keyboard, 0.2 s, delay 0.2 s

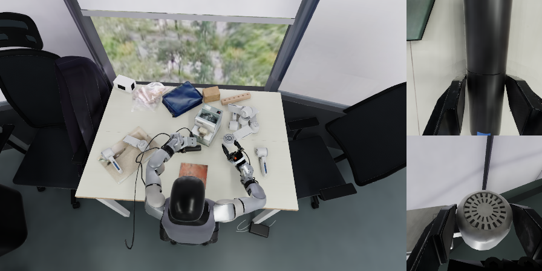R 144 980 517, -57 -43 70, -77 0 -64, 55. L -83 1146 560, 17 98 13, 7 12 -99, 37. Camera 1176, 2 87 49, 100 -2 0

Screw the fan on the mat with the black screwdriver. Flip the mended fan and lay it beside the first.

R> x41 L> f4 x37
